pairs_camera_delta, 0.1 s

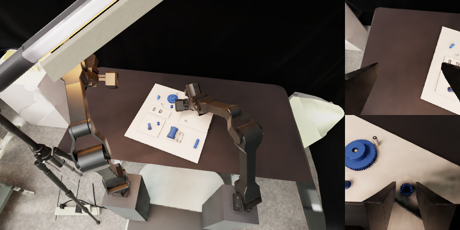R 97 -62 1022, -12 -10 99, 99 -11 11, 27. L -296 -130 760, -3 -2 100, 100 1 3, 86. Camera 848, 3 -56 -83

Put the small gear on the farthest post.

R: position x=+0 y=+3 z=+4 rotation rx=-0.3 ry=-0.1 rz=+0.0 grip=-27 | L: position x=+0 y=+0 z=+0 rotation rx=-0.1 ry=+0.0 rz=+0.0
